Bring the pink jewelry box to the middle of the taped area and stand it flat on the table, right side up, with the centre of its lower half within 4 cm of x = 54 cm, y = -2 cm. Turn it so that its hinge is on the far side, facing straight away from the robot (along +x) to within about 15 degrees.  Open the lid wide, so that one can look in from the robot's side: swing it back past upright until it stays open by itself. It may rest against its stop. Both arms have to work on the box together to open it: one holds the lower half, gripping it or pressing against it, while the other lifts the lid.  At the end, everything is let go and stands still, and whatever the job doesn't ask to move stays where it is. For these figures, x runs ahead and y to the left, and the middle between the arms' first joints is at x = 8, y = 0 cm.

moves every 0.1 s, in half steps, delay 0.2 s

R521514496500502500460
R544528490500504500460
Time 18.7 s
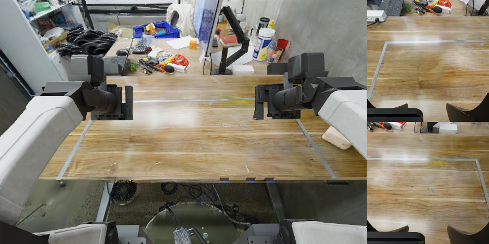C546 R566605354497571570600501503074 L445603354501569573600500499074

R568536486503508500460
R576550481500506500462
R574554481499504499484
R544544488
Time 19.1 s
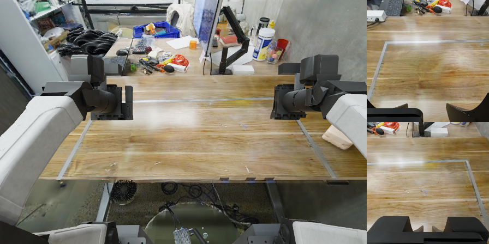C546 R577606353504568573600500494000 L445603354501569573600500499074

R540542489500498500500
R548544489501498501500
R564550485501502501500
R548546486
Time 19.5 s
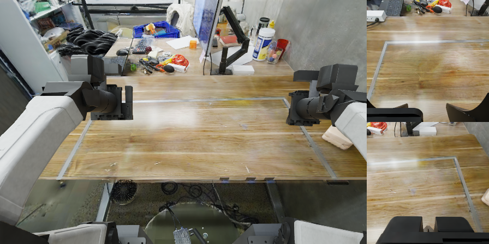C546 R588609351509567574599499489000 L445603354501569573600500499074

R541550490497498503500
R544558493496498504500
R555574490493500507500
R548576489490500507500
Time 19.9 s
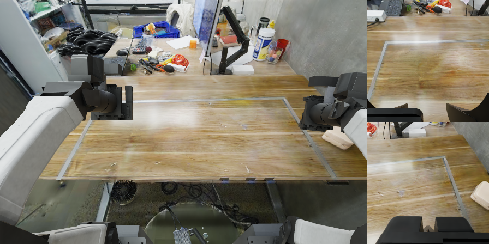C546 R598611350514564575599498483000 L445603354501569573600500499074

R545576489491500508500
R551570489496500507500
R565568489499504504500
R547562490497500506500
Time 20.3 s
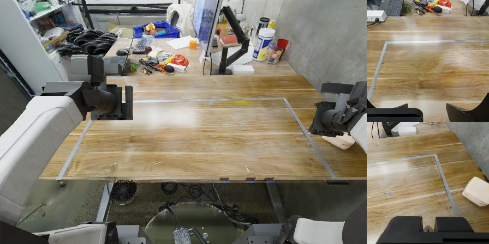C546 R610617348518565574597499477000 L445603354501569573600500499074

R542562492497500506500
R548562492500500506500
R564570488500504506500
R543566486496502507500
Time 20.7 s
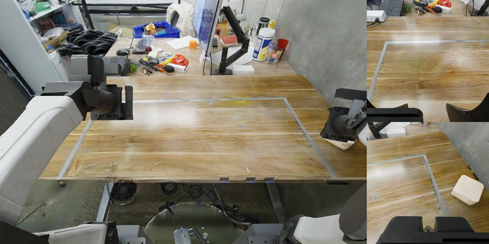C546 R621620347523562575596499471000 L445603354501569573600500499074

R541556493499500504500
R548544500503500503500
R565540503506502500500
R559538500
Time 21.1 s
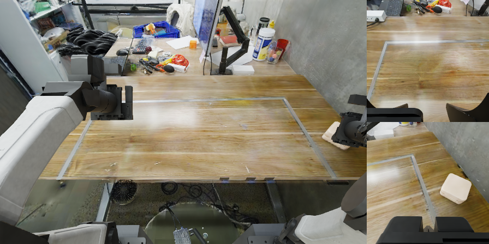C546 R631624346528561574594498466000 L445603354501569573600500499074

R562534503506502500500
R568530509507502499500
R581536508507506499500
R559534506506504500500
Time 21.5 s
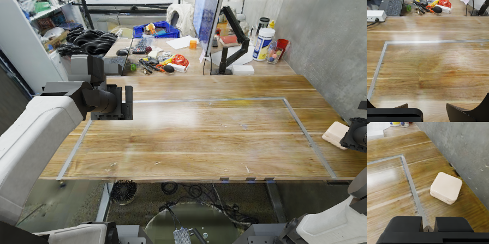C546 R642628345533559574592499460000 L445603354501569573600500499074

R557538506507504501500
R559540506508506503500
R576546506510510504500
R555540505506508506500
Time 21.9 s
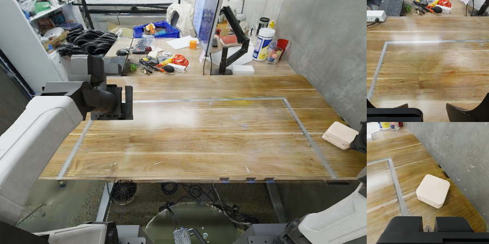C546 R653632345538556573589498455000 L445603354501569573600500499074

R548540506506508506500
R544538507504508504500
R549542507504508504500
R544546502503510506500
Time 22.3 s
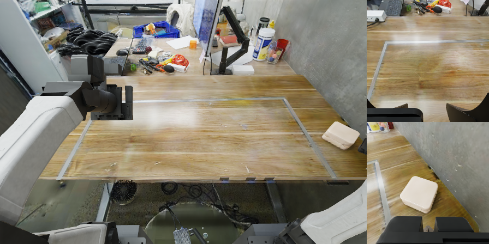C546 R663636345542554573587498451000 L445603354501569573600500499074

R537544497501510507500
R530540499501510507500
R525536497500508506500
R520534500500508506500
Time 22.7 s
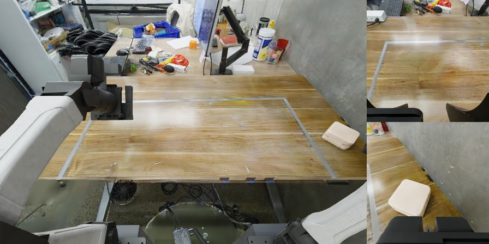C546 R669639346545553572585499448000 L445603354501569573600500499074

R518536502500508506500
R518536504500508506500
R517536506500506506500
R514536506500506506500
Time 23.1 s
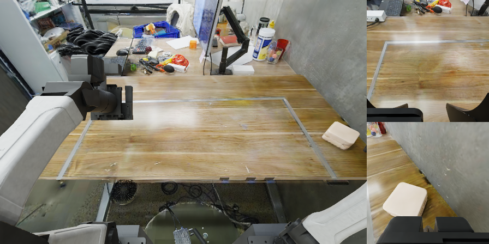C546 R672639347547551572584499446000 L445603354501569573600500499074

R510534504500506506500
R506534500499506507500
R501534499496504507500
R501536499496504507500
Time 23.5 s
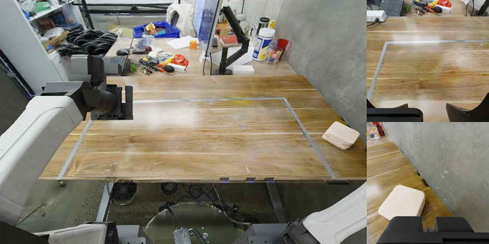C546 R673639348548549573584499446000 L445603354501569573600500499074

R500536497497504508500
R499538496497504508500
R499538496496504510500
R497540497496504510500
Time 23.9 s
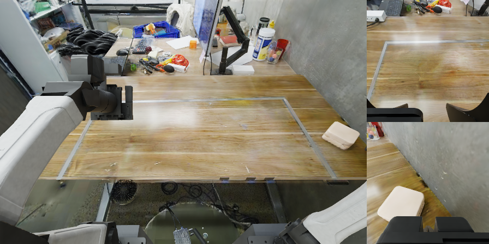C546 R674639348549549573584498445000 L445603354501569573600500499074

R497540497496504510500
R497540494496504510500
R497540494496504510500
R497540494496504510500
R497540497496504510500
R500500500500500500500
R500500500
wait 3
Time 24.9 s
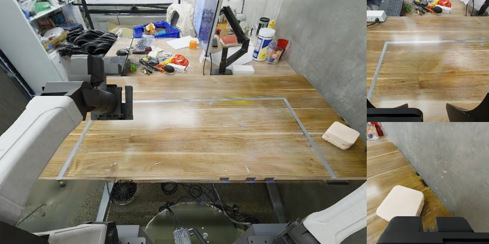C546 R674640348548549572584498445000 L445603354501569573600500499074

hold
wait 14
R514516520506500500500 L500506500497500500500
R531530540514498497500 L500512500
R546544558518498496500 L500518500494500500500
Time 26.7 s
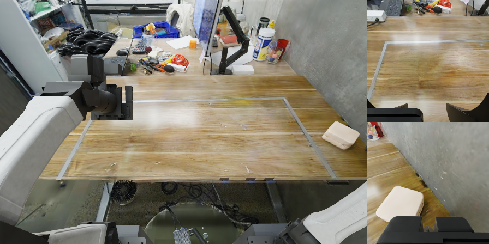C546 R674639348549548573584498445000 L445603354501569573600500499074

R539550551517496500500 L500520500494500500500
R532550558517496500500 L500518500494500500500
R531540571521494496500 L500518500494500500500
R535530578521496493500 L500518500494500500500
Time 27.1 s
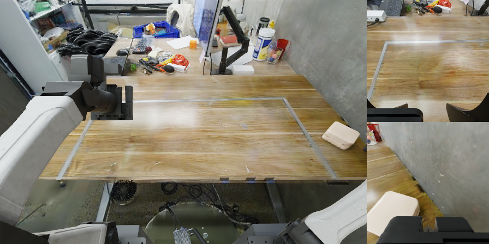C546 R680646353551543575583499444000 L445603354501569573600500499074

R529534572517500494500 L500518500494500500500
R503540554510502501500 L500518500494500500500
R483546539503504506500 L500518500
R464540538500494506500 L500518500
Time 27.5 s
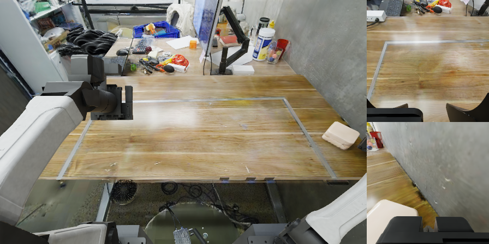C546 R684649362551535579584500446000 L445603354501569573600500499074

R449540542499484507500 L499516499
R433532549497478506500 L499512499
R418522556499474504500 L500510497
R423520550499474504500 L500508497
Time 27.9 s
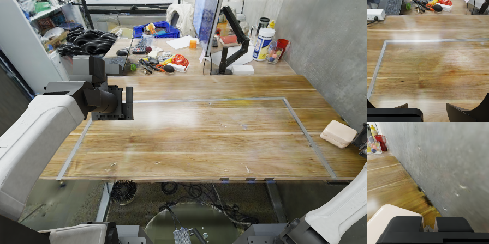C546 R681648368550532580585499448000 L445604355501570572600500499074

R413514552497474503500 L500508497
R411506552499474501500 L500508497
R408502552500474500500 L500508497
R402498555500478500500 L500508497
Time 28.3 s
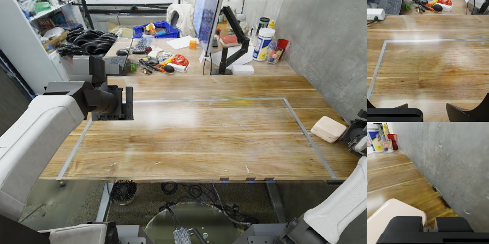C546 R671650375542534584589500455000 L445604355501570572600500499074

R402496552501482501500 L500508497
R413494543501488501500 L500508497
R416494541501492501500 L511518503497500500460
R418496536501494501500 L523526511497502500460
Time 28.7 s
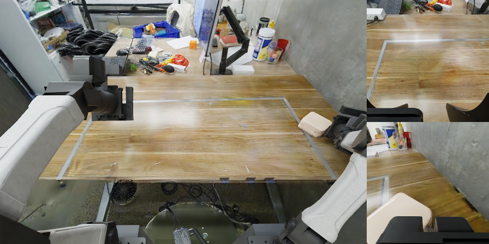C546 R657650382533534588594500465000 L445604355501570571600500499074

R415496533 L534532517499504499460
R411496535501498504500 L551530523501506499462
R408500535 L561524527507506499483
R409500533501498504500 L566518533511506497500
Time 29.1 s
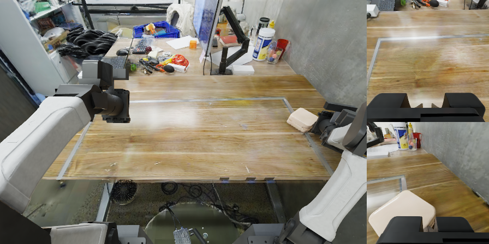C546 R644650388530534589595499469000 L450610356504572569600500495000

R412500531 L566516536513506496500
R412500528 L563516536513506496500
R415500528 L563514536513506496500
R409504528500504506500 L566514536513506496500
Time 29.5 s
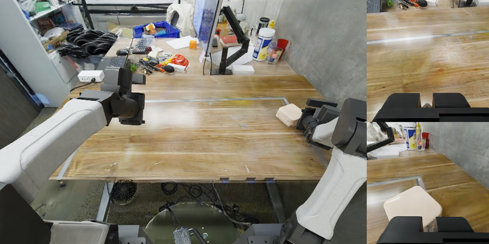C546 R631649394528533590596498471000 L461614360510570571599499487000

R411504526500504506500 L568514537513506496500
R412506522500506506500 L568516537513506496500
R415508525500508506500 L568514537511506494500
R419504526501512504500 L568512537513508493500
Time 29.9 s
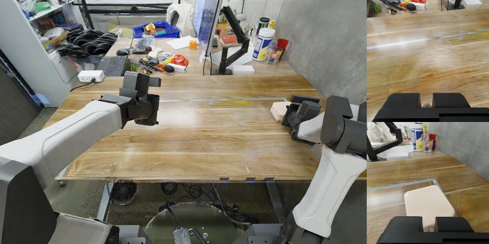C546 R616649399527533590596499472000 L473618364516567573598499479000

R419506529499514504500 L569510539513508493500
R421516528496516504500 L575500544516508493500
R423526528493518504500 L582492549518510493500
R431536526491520506500 L580482553521508490500
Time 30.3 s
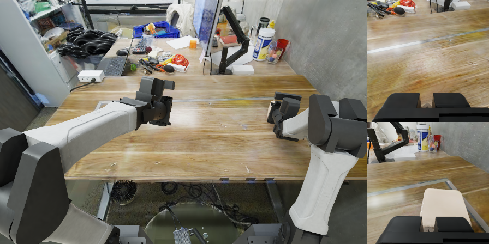C546 R602649404529532590595498470000 L484623368522564573596498472000

R440540522490522504500 L583476556523510489500
R450550515487524504500 L586474556523512489500
R460554508484524504500 L582478551520512489500
R472554503484524504500 L586486547518516490500
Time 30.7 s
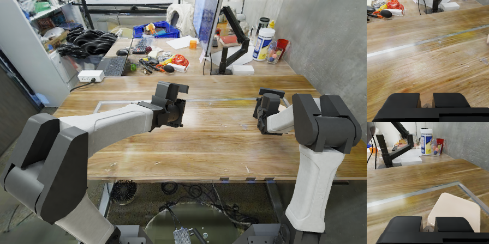C546 R589646409533530589594500465000 L495627373529561574594498465000

R480552500486522503500 L589490544518518490500
R484552498484520501500 L589490542517520492500
R497540491486504500500 L593492543517522492500
R507528484489486500500 L596492543518522490500
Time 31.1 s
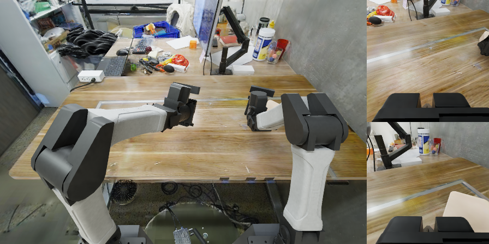C546 R584646411540530587591500458000 L506631378535557574591497459000

R513522479490478499500 L589488542517520492500
R516518476490468499500 L589492539517520492500
R517502483496460499500 L593494540517520492500
R509486494501460499500 L586492539517518492500
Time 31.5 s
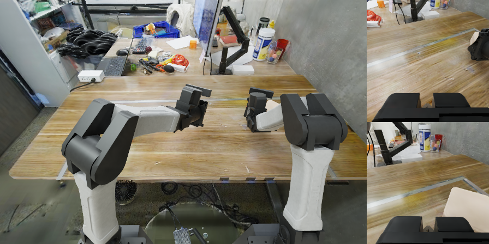C546 R585650408535535587593499463000 L518636383542553573587497452000

R503486509501456499500 L589498539514520492500
R497496520497452500500 L592500539514522492500
R494504523494452500500 L585498537516520493500
R496508527494452500500 L586504533516520493500
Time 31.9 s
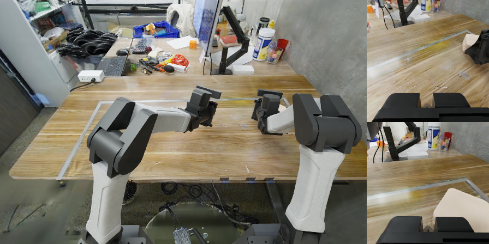C546 R589649408520535592598500479000 L529640388549549572584497445000

R494518528492450500500 L590510532514522494500
R490538518487454501500 L585506532513520493500
R486554514482452501500 L582512534511520494500
R480564508479452501500 L576514534511520494500
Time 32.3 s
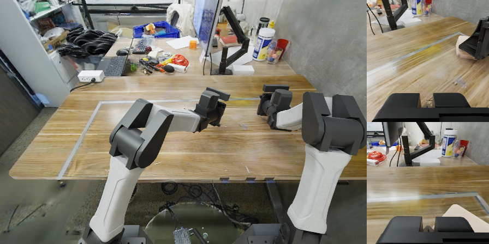C546 R591642414502530596600499498000 L541645393556545570579498439000

R479562507480454503500 L572514536511518494500
R477560508480450503500 L565502531511516494500
R477558508482450504500 L556488526513514493500
R479558504483456503500 L548476520513512493500
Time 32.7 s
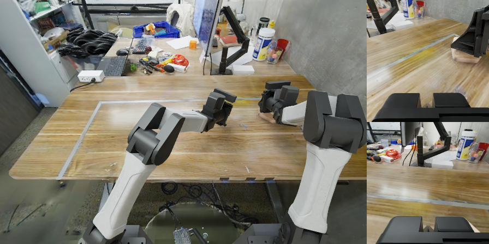C546 R591643417484531594598499517000 L549650399561542568575498434000

R477558500483452503500 L534470512510510496500
R476560498482448504500 L523470506507506496500
R480560497482458504500 L517478503506506497500
R482554490483466506500 L516482502504506499500
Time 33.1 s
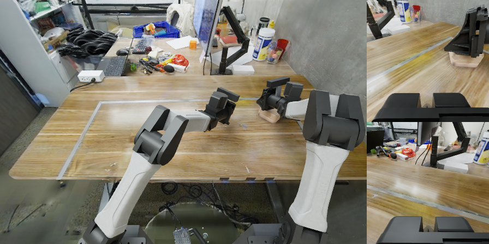C546 R589642421465532588593498538000 L553648401563538568573499432000

R482552484484470504500 L516482502504504499500
R482546490486470503500 L516482502504504499500
R487542493486472503500 L516482502504504499500
R490540493487474504500 L516482502504504499500
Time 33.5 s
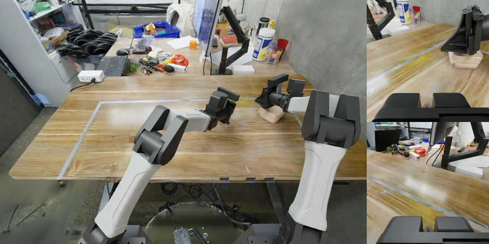C546 R588642422453533582586498550000 L553648401563538567573499432000

R492546489487480504500 L516482502504504499500
R493554484484486504500 L514486500504504499500
R494558483483492506500 L510494499
R494556486484494507500 L506504497
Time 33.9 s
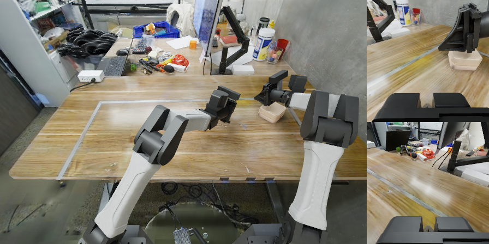C546 R587639423447533578582496557000 L554646402564536568573499432000

R497552489486496506500 L503504497
R499552490487496504500 L501506499
R499552490487496504500 L501506499
R499552490487496504500 L501506499
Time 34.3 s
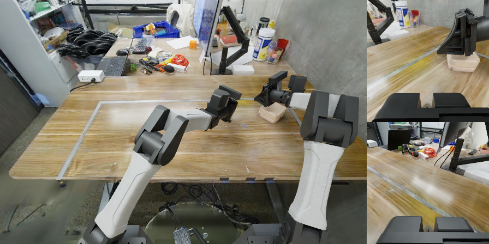C546 R587640423446533577581497558000 L554645402564536568572500431000

R499552490487496504500 L501506499
R499552490486496506500 L501506499
R499546490489496506500 L501506499
R499534493490498504500 L501504499
R501524496494498503500 L500504500
R501522496494498503500 L500504500
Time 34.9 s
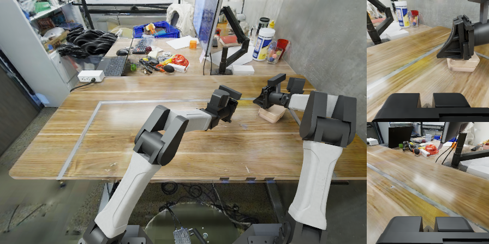C546 R586644422445535576581500559000 L555645402565536567572500431000

R501522496494498503500
R501522496494498503500
R501522496494498503500
R501522496494498503500
R501522496494498503500
R500518497
R500514497
R500514497
